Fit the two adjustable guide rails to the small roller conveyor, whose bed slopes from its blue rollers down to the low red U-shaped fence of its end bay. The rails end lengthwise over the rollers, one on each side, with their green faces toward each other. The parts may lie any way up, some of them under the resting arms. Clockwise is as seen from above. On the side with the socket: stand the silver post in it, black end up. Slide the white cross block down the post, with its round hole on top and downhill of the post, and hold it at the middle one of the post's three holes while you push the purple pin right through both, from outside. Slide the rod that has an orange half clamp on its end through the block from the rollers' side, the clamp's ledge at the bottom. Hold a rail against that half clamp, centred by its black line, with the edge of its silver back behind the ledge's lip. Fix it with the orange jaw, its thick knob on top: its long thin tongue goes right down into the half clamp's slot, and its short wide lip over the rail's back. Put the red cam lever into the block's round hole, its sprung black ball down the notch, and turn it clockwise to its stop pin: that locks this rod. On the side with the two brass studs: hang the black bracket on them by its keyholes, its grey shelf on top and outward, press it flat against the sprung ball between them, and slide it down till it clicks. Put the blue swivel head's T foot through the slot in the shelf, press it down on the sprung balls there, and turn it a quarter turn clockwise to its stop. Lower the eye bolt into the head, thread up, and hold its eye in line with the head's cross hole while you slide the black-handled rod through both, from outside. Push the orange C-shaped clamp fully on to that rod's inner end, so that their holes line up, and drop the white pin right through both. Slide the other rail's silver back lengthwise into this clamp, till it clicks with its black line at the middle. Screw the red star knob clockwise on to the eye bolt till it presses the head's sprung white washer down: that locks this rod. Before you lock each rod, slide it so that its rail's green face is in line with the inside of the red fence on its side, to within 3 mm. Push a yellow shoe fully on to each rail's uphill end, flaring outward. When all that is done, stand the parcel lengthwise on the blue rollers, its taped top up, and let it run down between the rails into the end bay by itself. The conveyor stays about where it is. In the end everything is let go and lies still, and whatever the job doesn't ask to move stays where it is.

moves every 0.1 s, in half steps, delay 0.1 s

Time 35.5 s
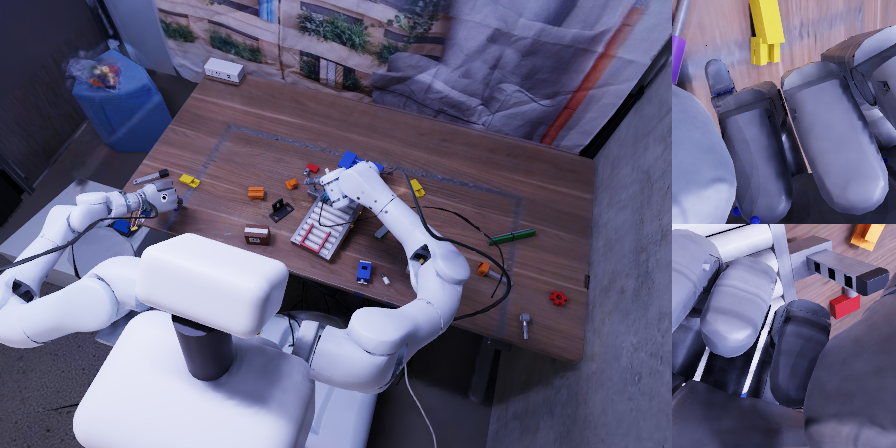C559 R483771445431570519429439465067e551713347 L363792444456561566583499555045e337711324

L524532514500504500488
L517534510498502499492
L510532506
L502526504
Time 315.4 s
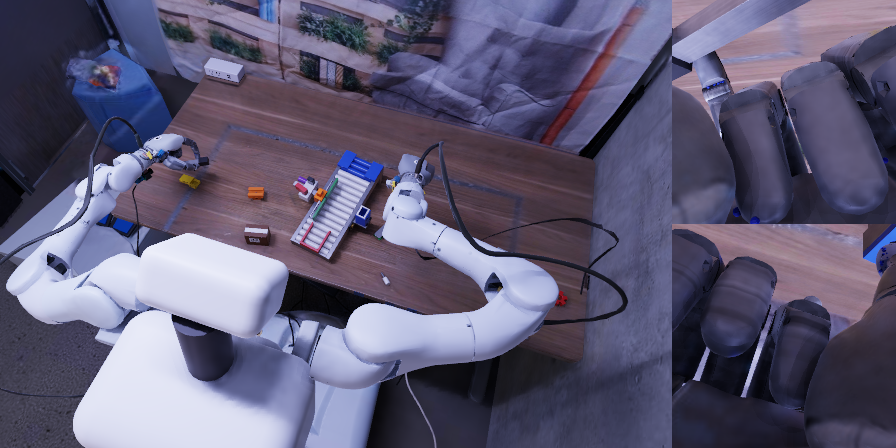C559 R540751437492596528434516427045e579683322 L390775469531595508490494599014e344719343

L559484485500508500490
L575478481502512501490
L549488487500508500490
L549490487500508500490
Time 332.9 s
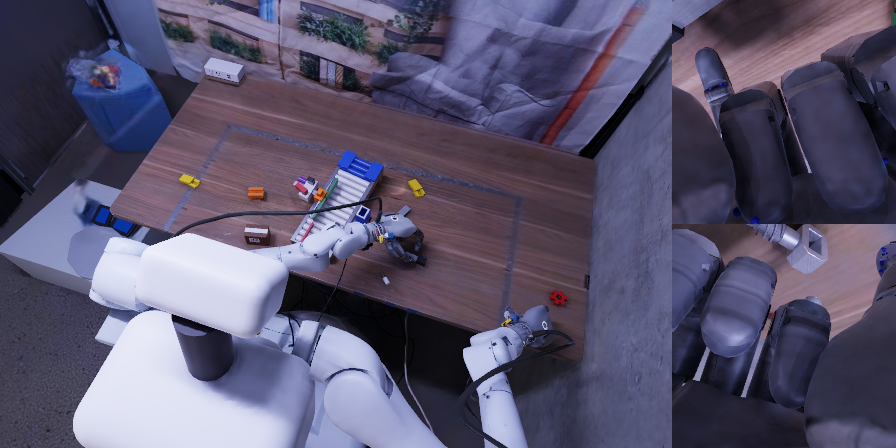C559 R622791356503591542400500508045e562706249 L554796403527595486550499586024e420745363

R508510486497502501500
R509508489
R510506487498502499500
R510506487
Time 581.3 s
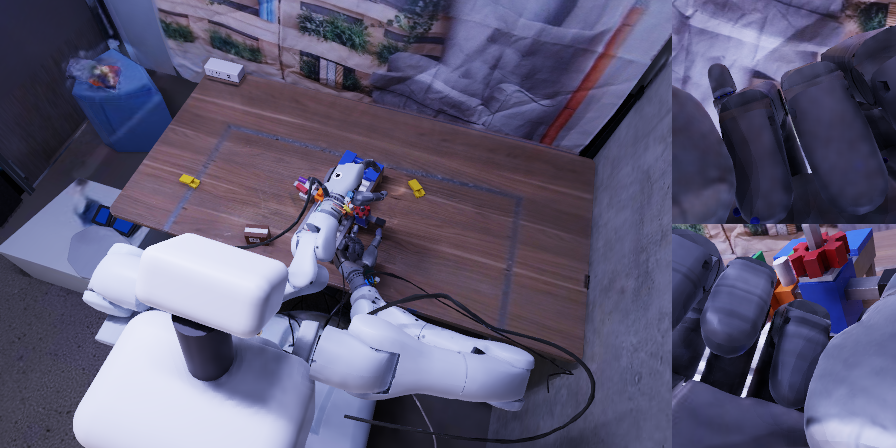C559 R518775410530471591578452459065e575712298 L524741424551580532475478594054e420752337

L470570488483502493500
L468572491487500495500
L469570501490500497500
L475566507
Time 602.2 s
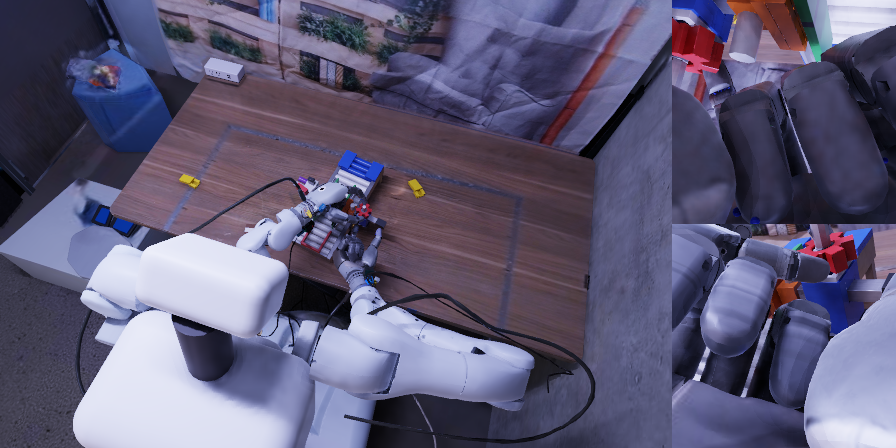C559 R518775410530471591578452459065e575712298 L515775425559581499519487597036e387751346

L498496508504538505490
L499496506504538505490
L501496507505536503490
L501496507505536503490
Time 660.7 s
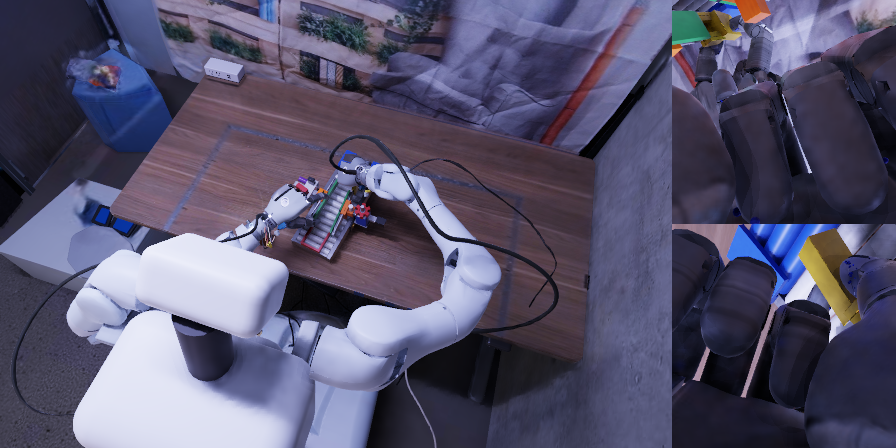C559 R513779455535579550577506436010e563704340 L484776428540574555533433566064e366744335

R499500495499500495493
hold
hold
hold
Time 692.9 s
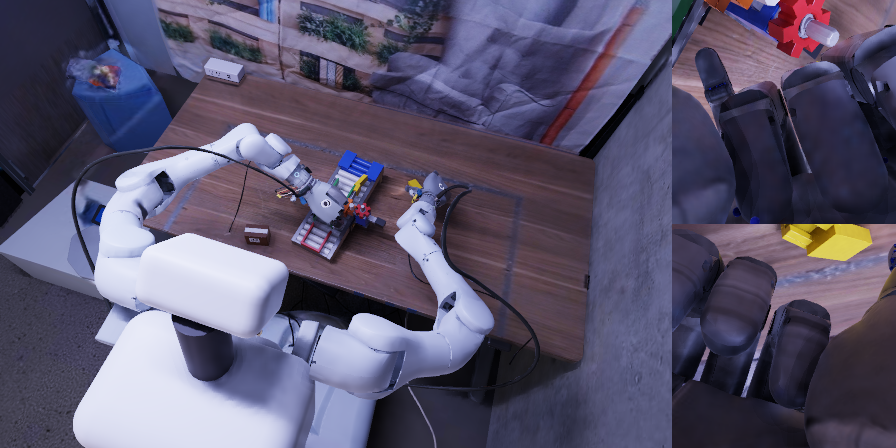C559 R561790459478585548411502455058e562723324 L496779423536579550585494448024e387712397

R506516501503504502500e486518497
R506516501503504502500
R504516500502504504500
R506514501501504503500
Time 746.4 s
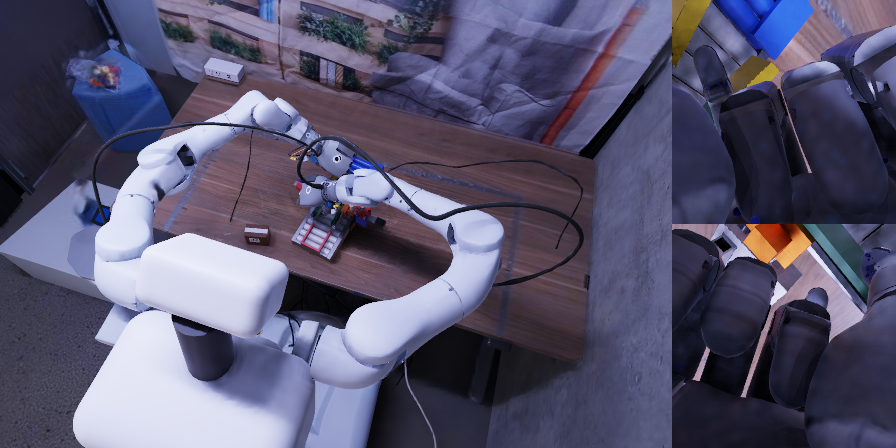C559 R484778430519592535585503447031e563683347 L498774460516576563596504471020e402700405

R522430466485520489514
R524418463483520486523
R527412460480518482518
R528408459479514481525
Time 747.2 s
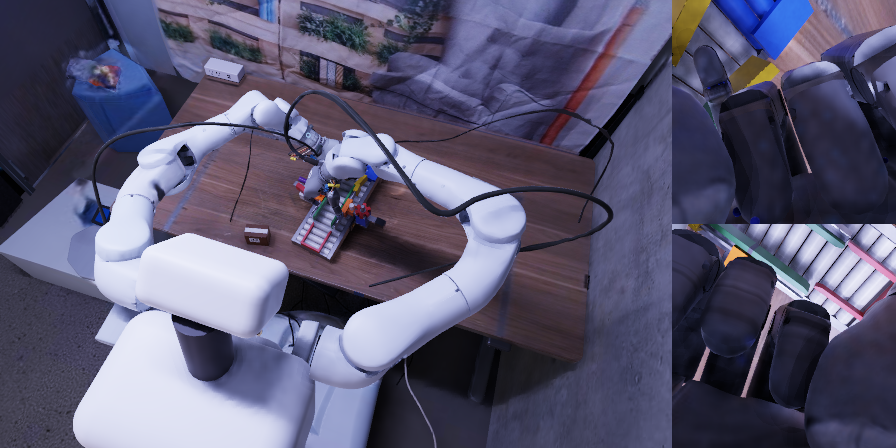C559 R493752415542591505569471434078e565665346 L498774460516576563596504471020e402700405

hold
hold
hold
hold
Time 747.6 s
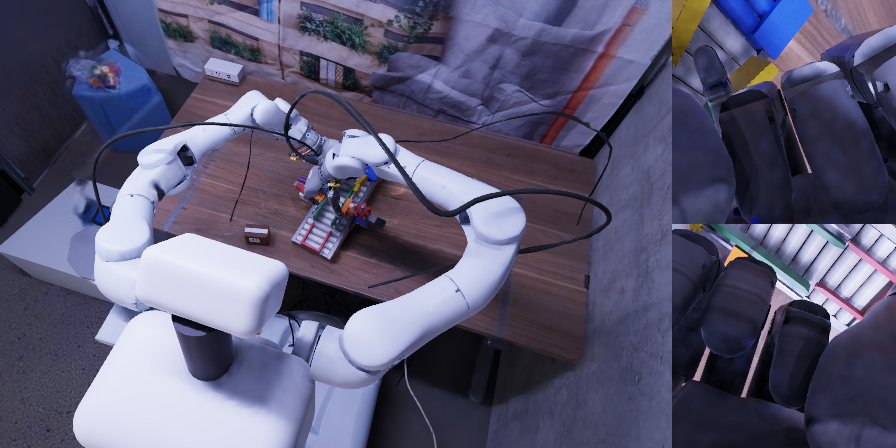C559 R493752415542591505570471434078e565666346 L498774460516576563596504471020e402700405

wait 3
L486486492
L474470485
L457460482508496502500
L447458484515494502500
L449470489522490501508
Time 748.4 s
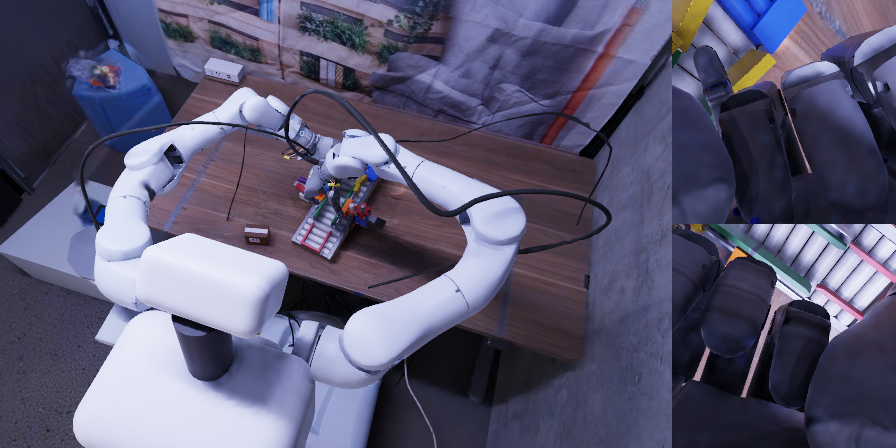C559 R494752415542591505569471434078e565666346 L493767458514573567596506473020e394700404

L451482497531486502508
L456490496531486502510
L458494492531486502507
L457494494531482499509
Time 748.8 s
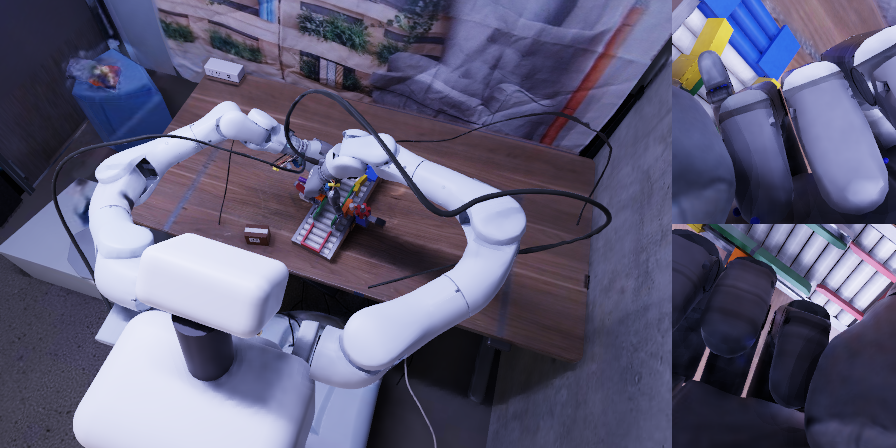C559 R494752415542591505569471434078e565666346 L485762459507559580598511483030e380703399

L458496490529480498507
L454502488526478494509
L456504484523478492507
L454508480519474490509e451516453
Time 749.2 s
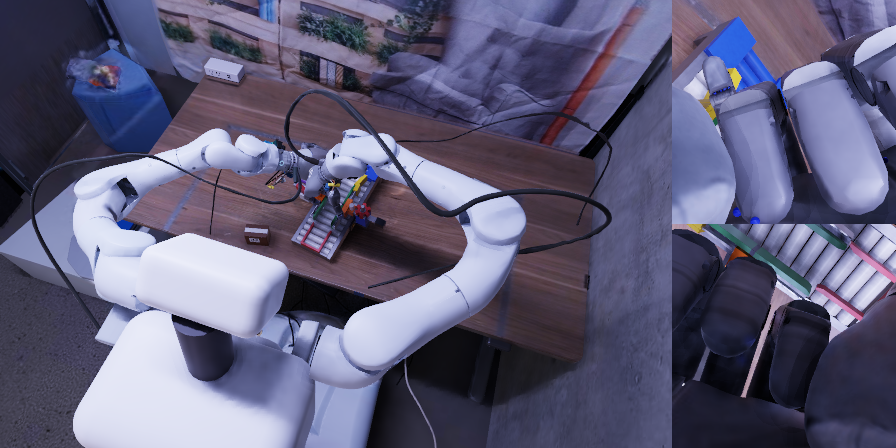C559 R494752415542591505569471434078e565666346 L476759460494538592599510503042e368708389

L456506480520474489507
L457510475516474488509
L458518469511472485507
L462516467507470483510
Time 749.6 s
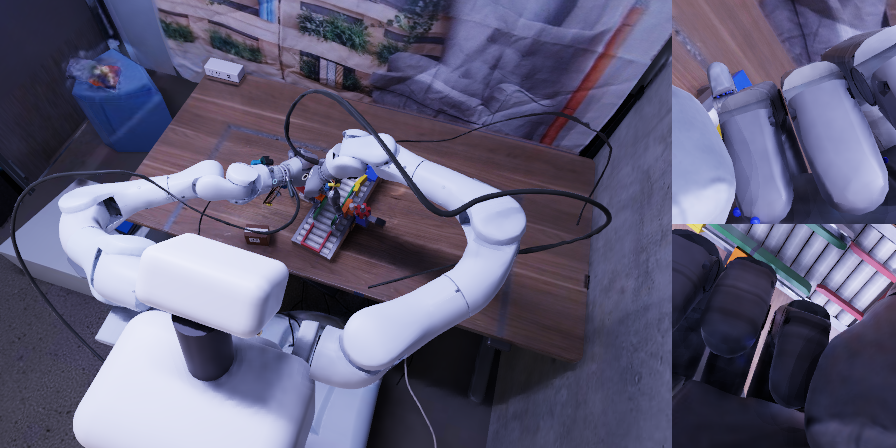C559 R494752415542591505569471434078e565666346 L467757458478525594597499523053e360711381

L464518463503470483507
L468516459498470483508
L471516458495470481506
L476514457491472479500
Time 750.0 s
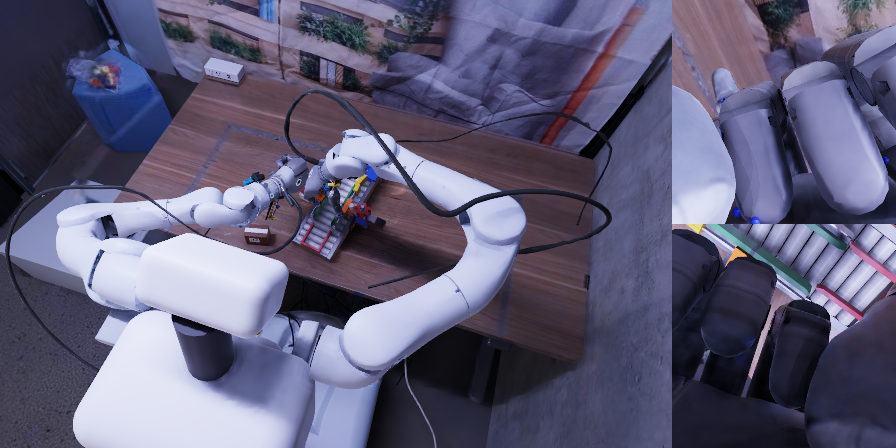C559 R494752415542591505569471434078e565666346 L459759452460526588588486545064e358717374

L476516457490472481500
L478516453488472481500
L481518452486472480500
L483518453486470480500
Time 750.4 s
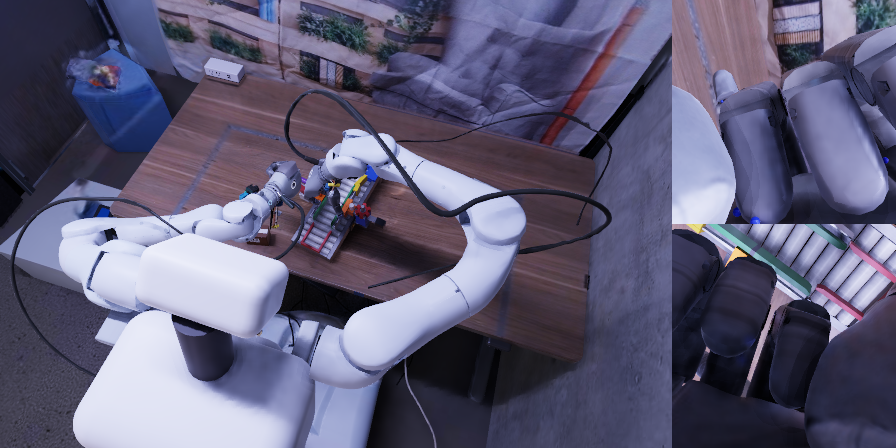C559 R494752415542591505569471434078e565666346 L454760446448535578577479561065e358722369

L482520455485470482500
L485524454484470484500
L485526454484470484500e532554456
L487530454483470486500e538560450
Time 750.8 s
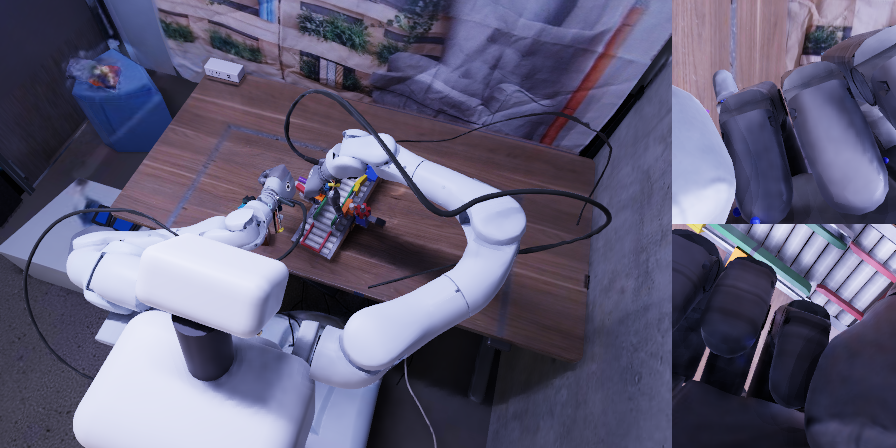C559 R494752415542591505569471434078e565666346 L449763438437549561558478578065e362730365

L486534453482470487500
L486536455481470489500
L488538456481470489500e599592354
L482546451476466489500
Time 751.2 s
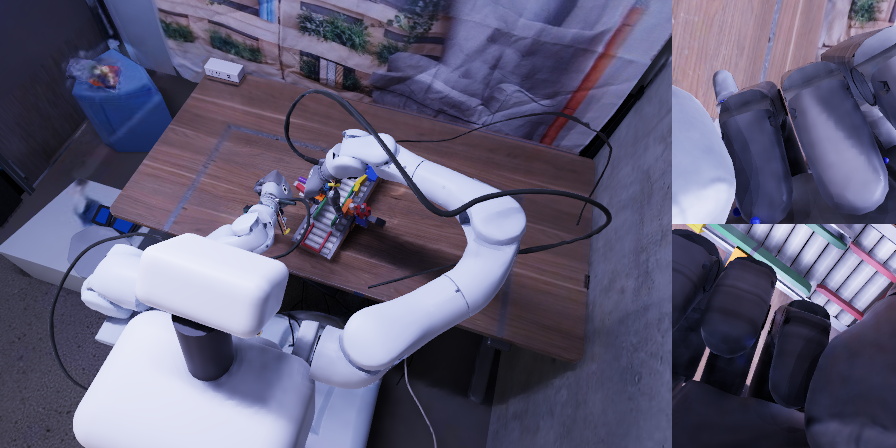C559 R494752415542591505569471434078e565666346 L446768430431559542540482590065e371743353

L483550449475466488500
L479546449477468487500
L476544449481474489500e570510406
L476538457485480494500e552502426
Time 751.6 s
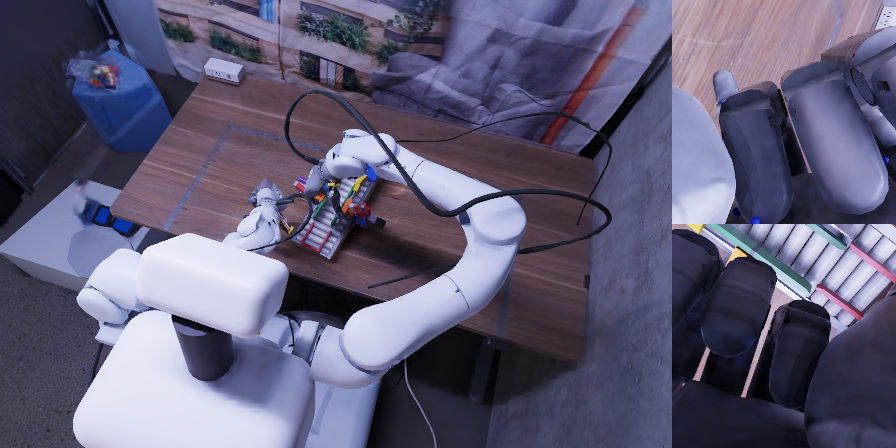C559 R494752415542591505569471434078e565666346 L441776421429568516516493599065e392753327

L478530467490488497500
L479520476495496497500
L479514484e513492450
L483512486e525492445
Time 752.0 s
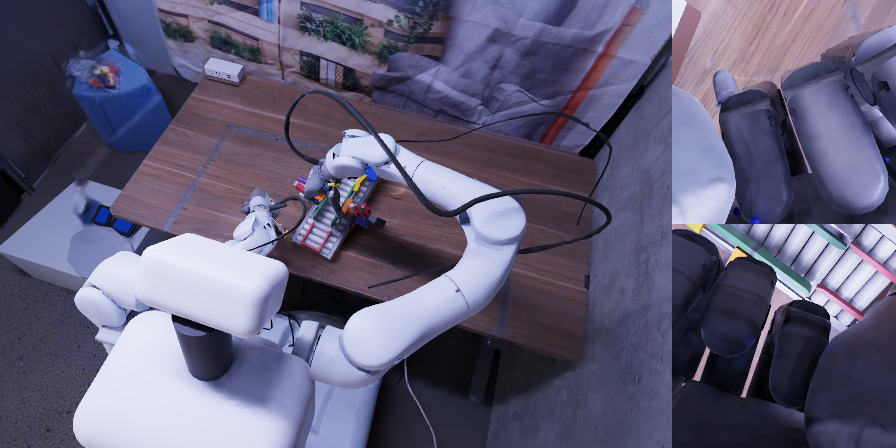C559 R494752415542591505569471434078e565666346 L436780416430571507509498600065e396753317

L488514481
L488512484
L488510489e514494471
L487508490500498500500e513494473
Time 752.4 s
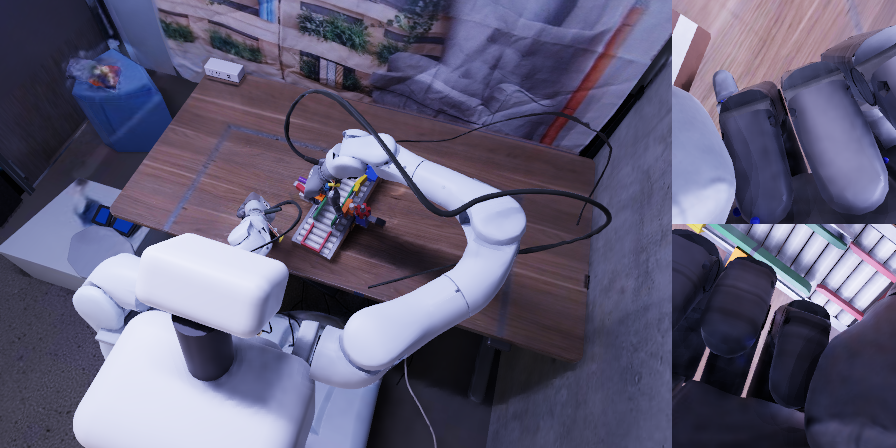C559 R494752415542591505569471434078e565666346 L434782414430571507508498600065e398752310

L489510487
L495506493
L499504497
hold
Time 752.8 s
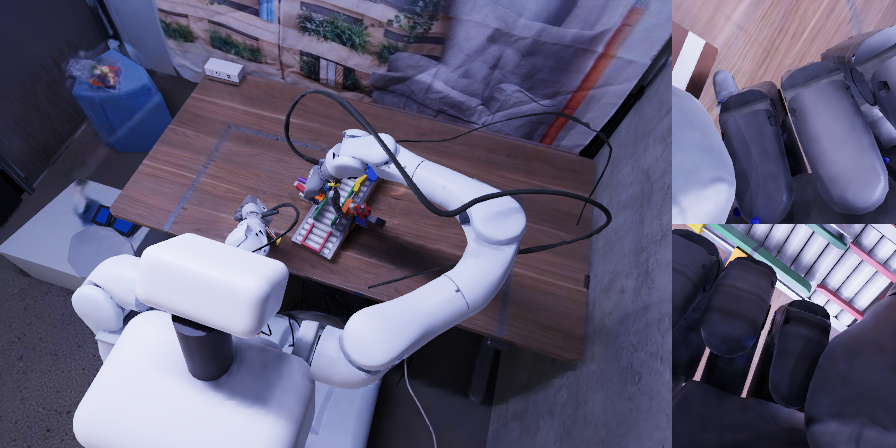C559 R494752415542591505569471434078e565666346 L432783412430571506507499600065e399751306

hold
L508506509498502499495
L516512521498504499495
L520518530498504499491e525506521
L523522532497504498493e524506523
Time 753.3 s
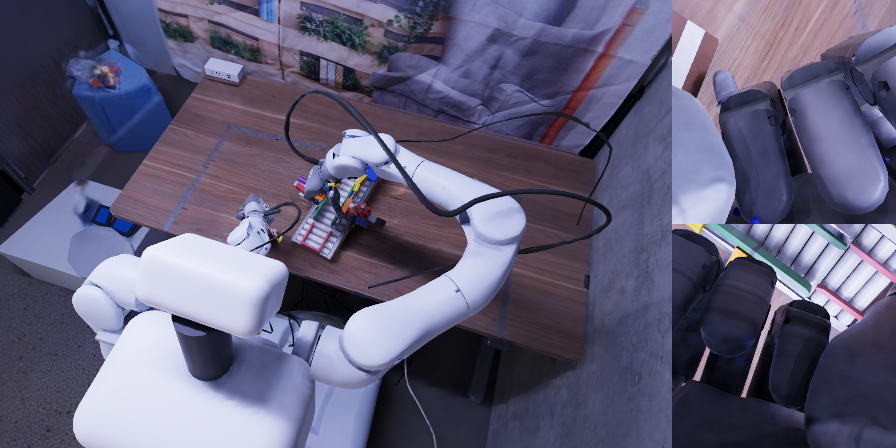C559 R494752415542591505569471434078e565666346 L434785414430571506509500600061e400752308

L516526521
L508526514
L502524504
L502520501
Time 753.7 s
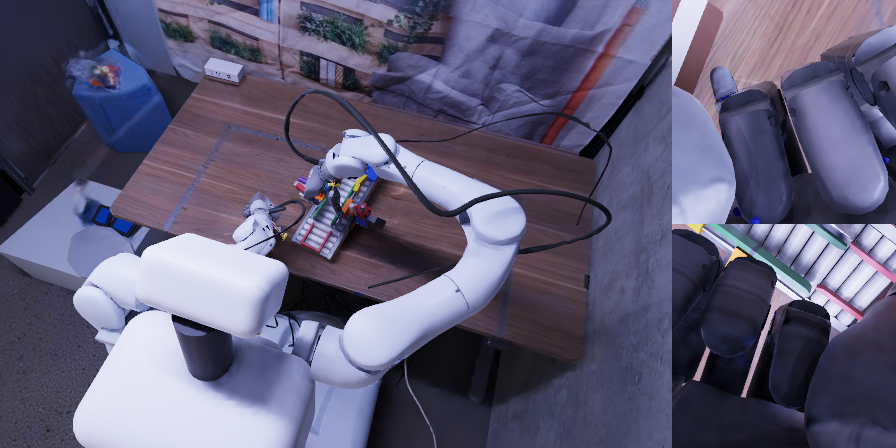C559 R494752415542591505569471434078e565666346 L436789418431572506510501599056e403752311

L501516498
L499512497
L501506498
hold
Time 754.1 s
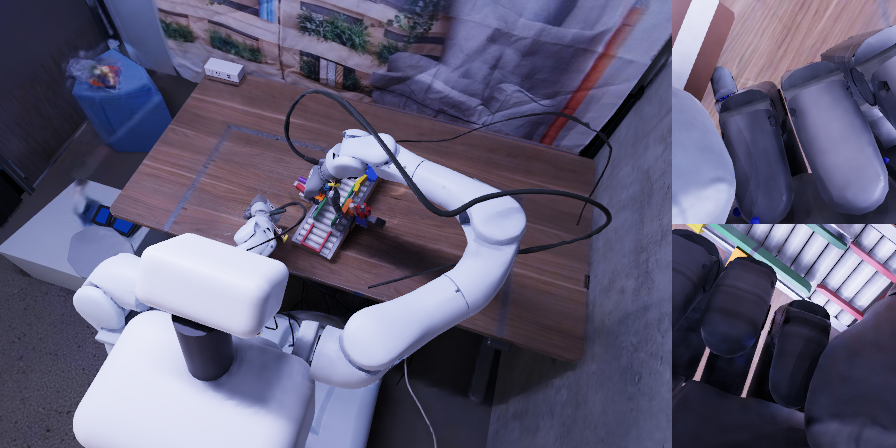C559 R494752415542591505569471434078e565666346 L436792418431572506510501600056e402752310

L500502500500500500460
L500502500500502500460
L501502498500502500463
L501500498500500500463
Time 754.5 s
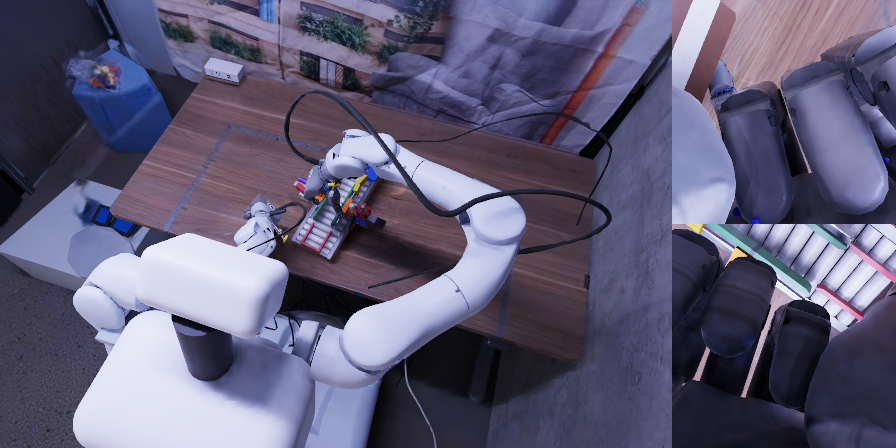C559 R494752415542591505569471434078e565666346 L436792418431572507510501599040e402752310

L501500498500500500463
L501498498
L501496498
L501488498
L503482499
L503474502
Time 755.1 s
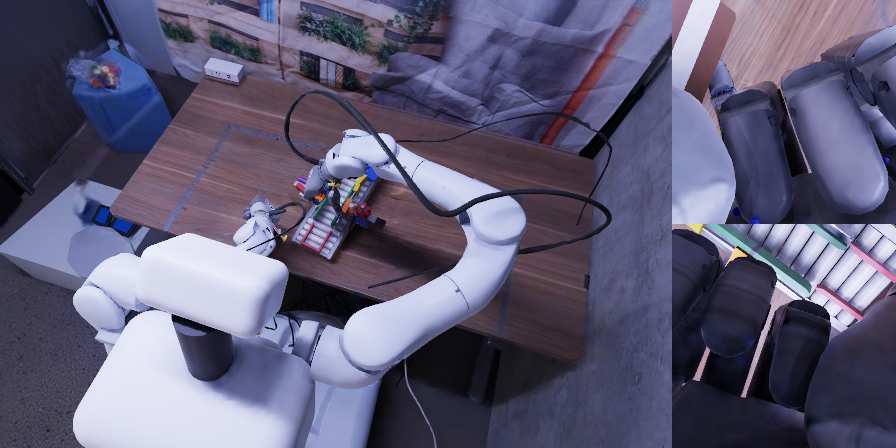C559 R494752415542591505569471434078e565666346 L436791418431572506510501599040e402752310

L503470502
L503466502
L503464502
L502476504
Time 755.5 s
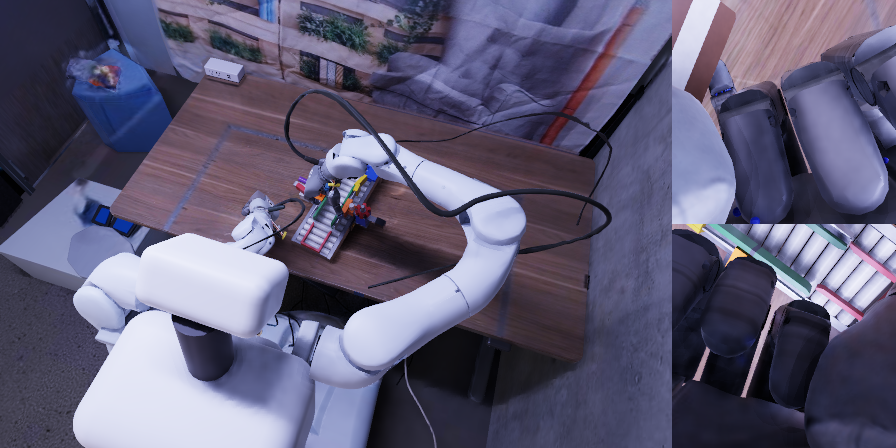C559 R494752415542591505569471434078e565666346 L436786417430572506510501599040e403752311

L502488504
hold
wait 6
L500500504503514502490
L499500506508530507490
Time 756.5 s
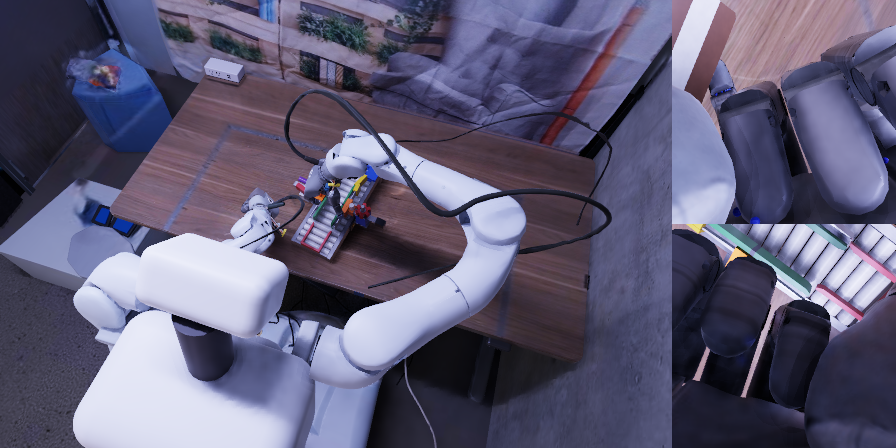C559 R494752415542591505569471434078e565666346 L437784418431572508512500599040e402753312

L492502507508536509490
L488504505508536509490e442490485
L486502508508536509490e441488490
L488504505507534508490
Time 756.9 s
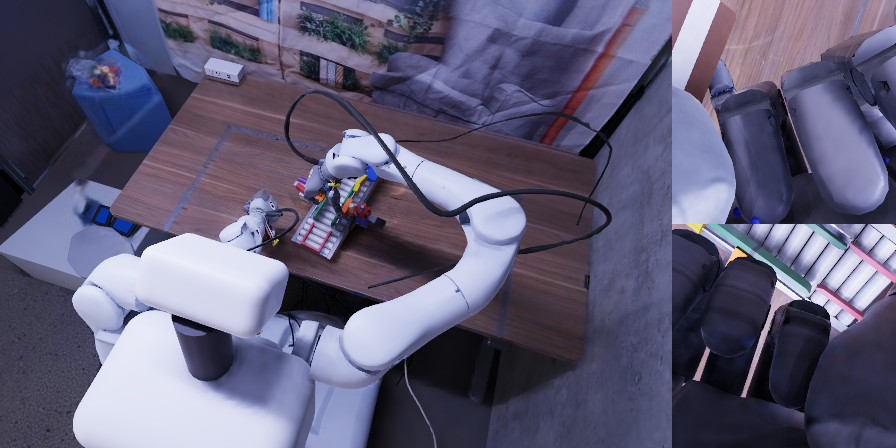C559 R494752415542591505569471434078e565666346 L437784420433568530537496593040e392751311

L486502508505536507490
L488500509503536506490
L483498513505536507490
L485500514503536506490
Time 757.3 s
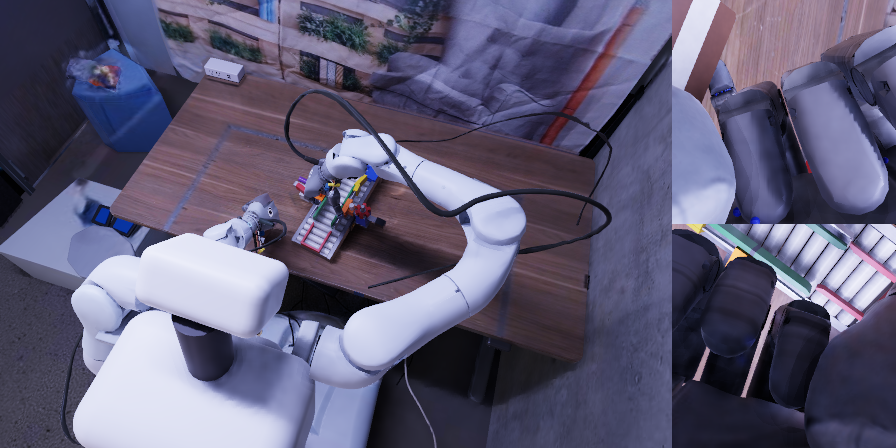C559 R494752415542591505569471434078e565666346 L437784421441565548560494580040e379749312

L484502512501536507490
L483500513501536507490
L484498516500536504490e431466548
L484498521498536503490e435462553
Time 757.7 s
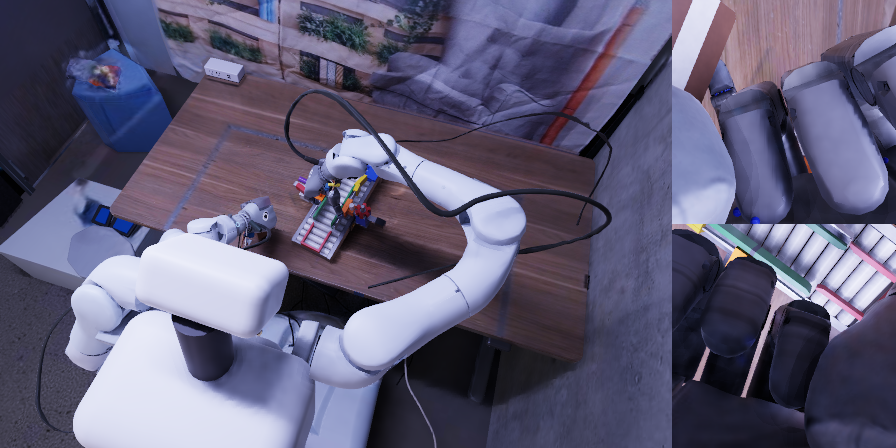C559 R494752415542591505569471434078e565666346 L437784422455564562579496561040e367744318

L481500521495536504490
L483498522495534504490
L484496523495534501490
L488496521493534501490
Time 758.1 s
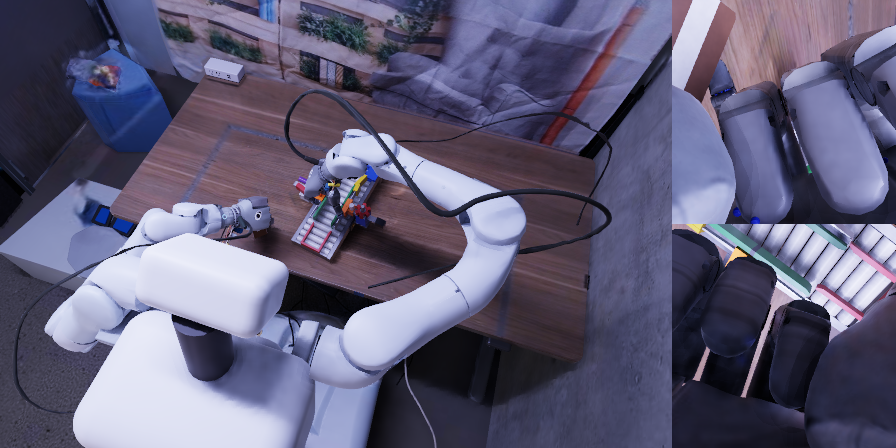C559 R494752415542591505569471434078e565666346 L436784424473567569592498538040e357737329

L485500522491534500490
L487502523489534499490
L486512520495520501490e474456554
L488518516498506503490e482472527
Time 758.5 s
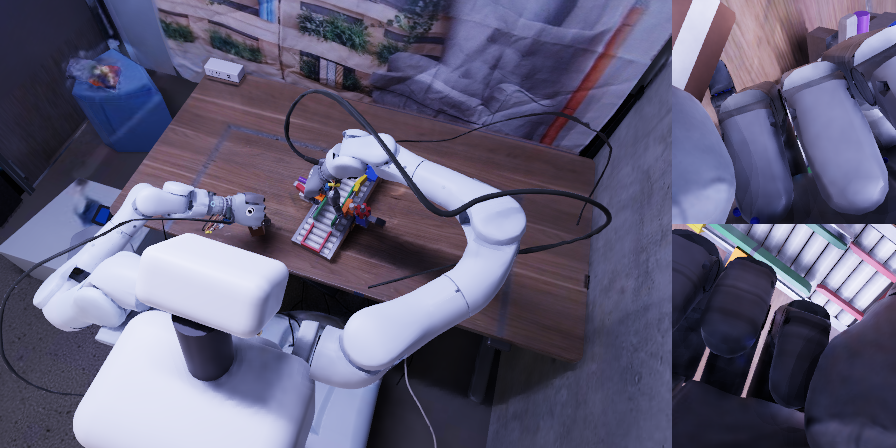C559 R494752415542591505569471434078e565666346 L435785427490572569599498516040e351730341

L496524502
L500520500498502499490
L500516500
L497516501500502500490
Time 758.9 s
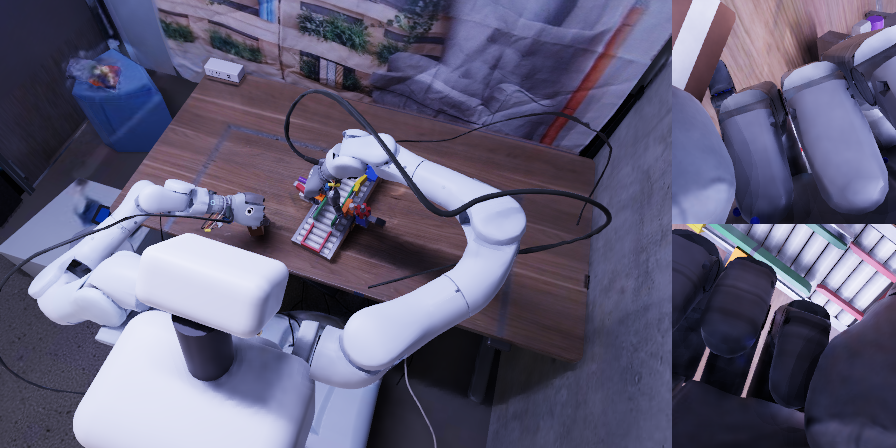C559 R494752415542591505569471434078e565666346 L435788428491573568599499514040e350727344

L498518499
L500516500
L500508500
hold
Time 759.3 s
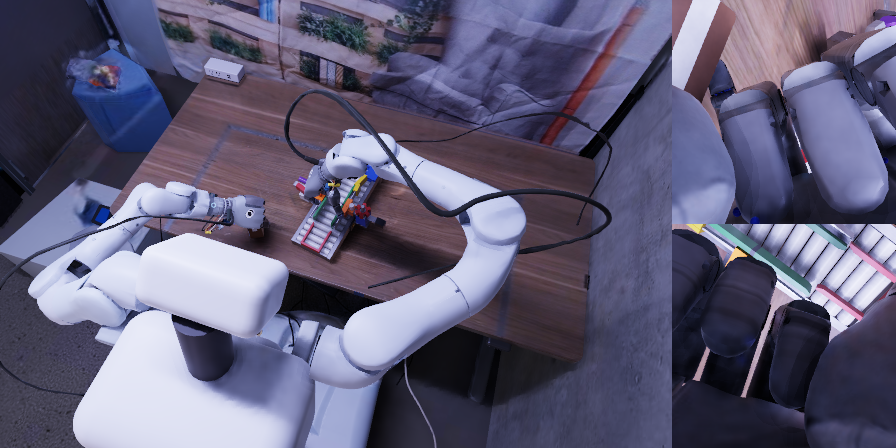C559 R494752415542591505569471434078e565666346 L434791428491573568599499513040e350727344

hold
hold
L500504500498502499490
L500508500
L499508502
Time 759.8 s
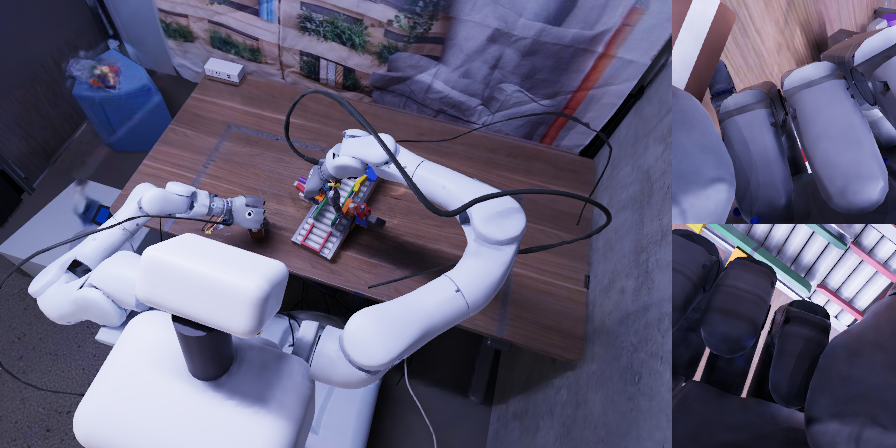C559 R494752415542591505569471434078e565666346 L434792428492573568599499513040e350727344

L501504503
hold
hold
L498502499500500500516
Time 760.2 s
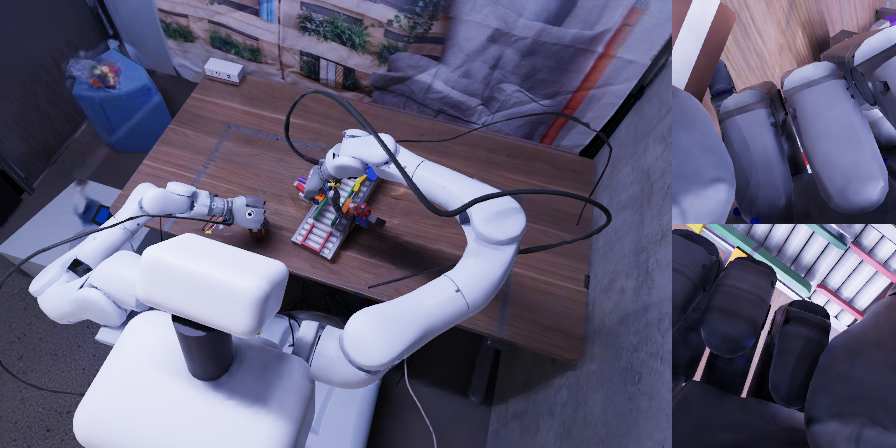C559 R494752415542591505569471434078e565666346 L435792428492573568599499512040e350727344

L498502499500500500516
L498502499498500499516
hold
hold
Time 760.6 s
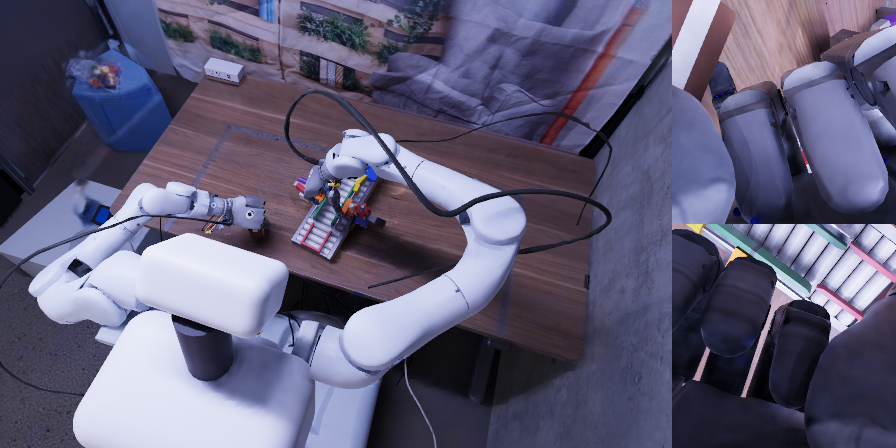C559 R494752415542591505569471434078e565666346 L435792428493573568599498512050e350727344

hold
hold
L500498500
L500494500
L500486500
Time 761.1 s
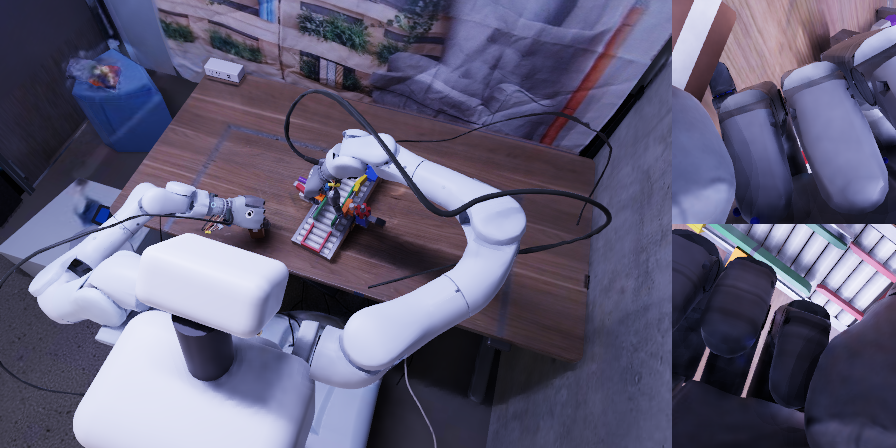C559 R494752415542591505569471434078e565666346 L435792428493574567599498512050e350727344

L497478501
L499472502
L498468503
L499480502
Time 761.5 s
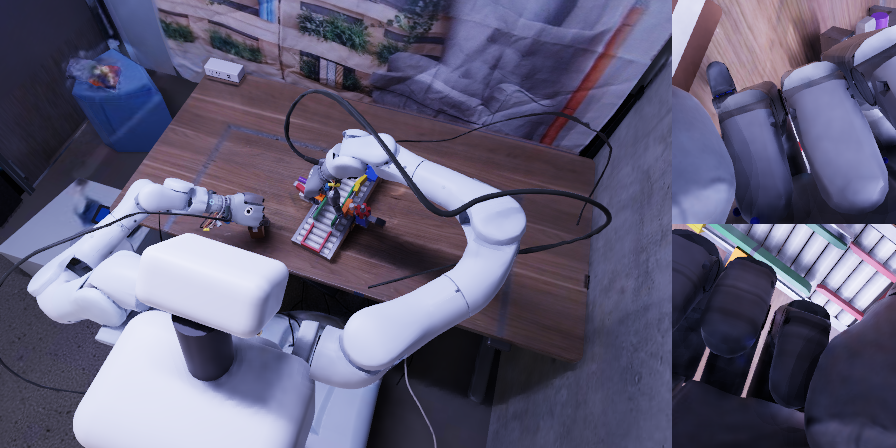C559 R494752415542591505569471434078e565666346 L435788428493574567599498512050e349726345

L498492503
hold
hold
L491480508
L482460515
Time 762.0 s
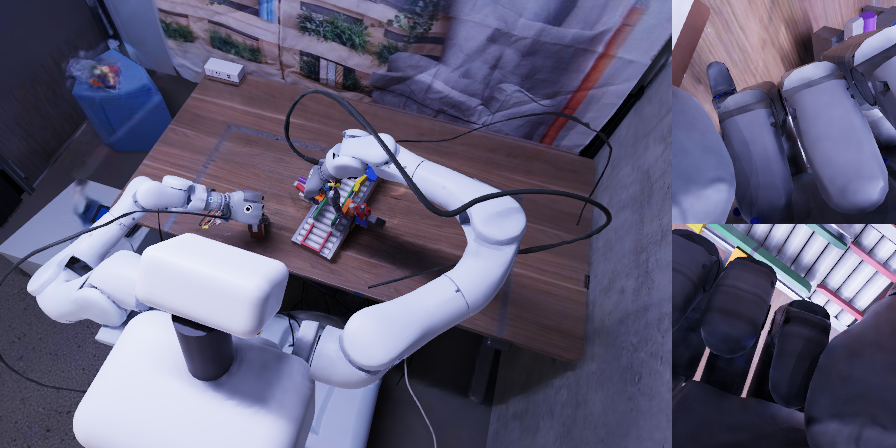C559 R494752415542591505569471434078e565666346 L434786428493574567599498512050e349725346

L470436533
L461424540e473444531
L451434550e469434531
L443454555
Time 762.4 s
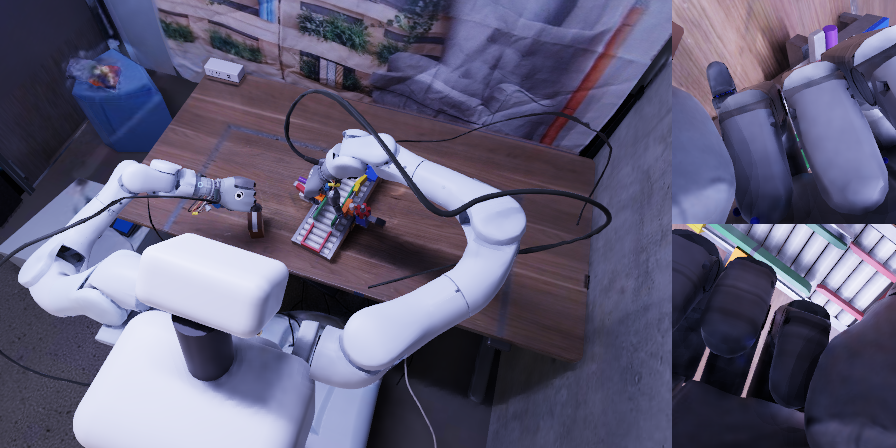C559 R494752415542591505569471434078e565666346 L429774433494574567599497512050e346719350

L446466550
L446480550
L444496553e487456518
L447506548e490460517
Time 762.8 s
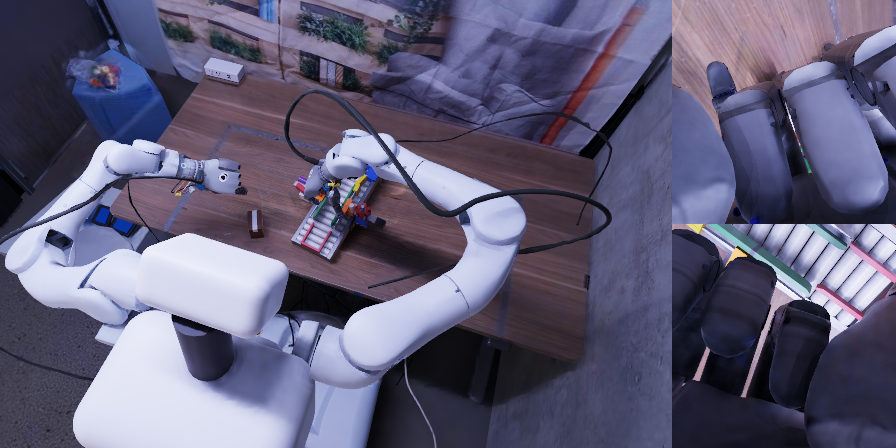C559 R494752415542591505569471434078e565666346 L419768442494574567599498512050e343711354

L462508531
L473512524
L477512524
L475514523
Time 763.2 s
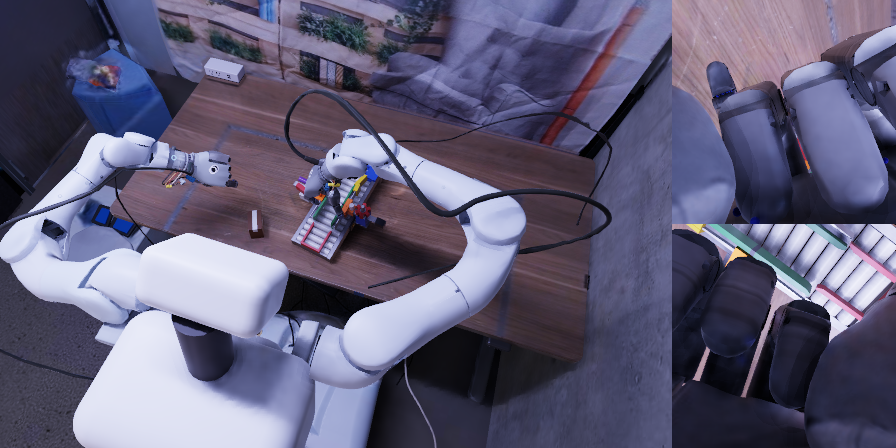C559 R494752415542591505569471434078e565666346 L412770449493574567599498512050e342706357

L481512517
L486510513
L489508512e507514504
L491506511e507516504
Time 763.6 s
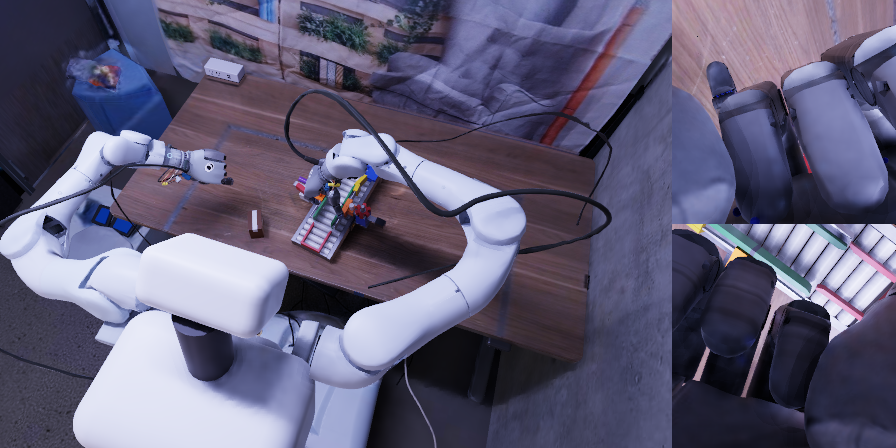C559 R494752415542591505569471434078e565666346 L408772452492573567599499512050e343706358

L495506509
L494506510
L492508509
L496504507
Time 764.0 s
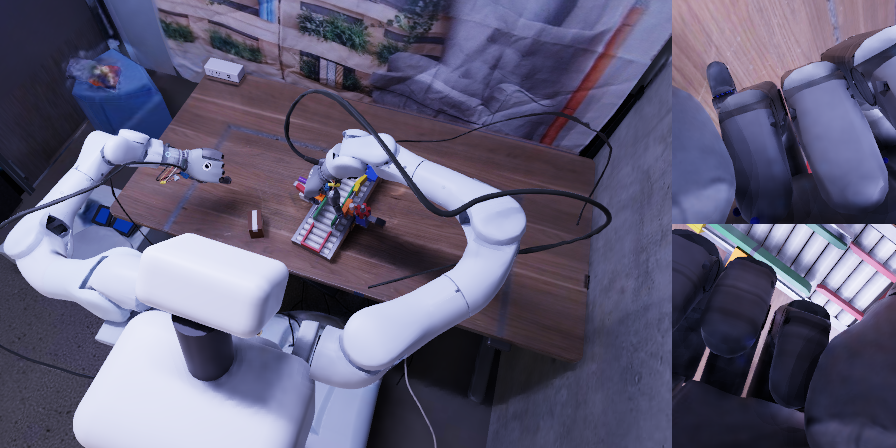C559 R494752415542591505569471434078e565666346 L406773454493574567599499512050e344707359

L499500502
hold
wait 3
R482510503503490502500
R464520507506480506500
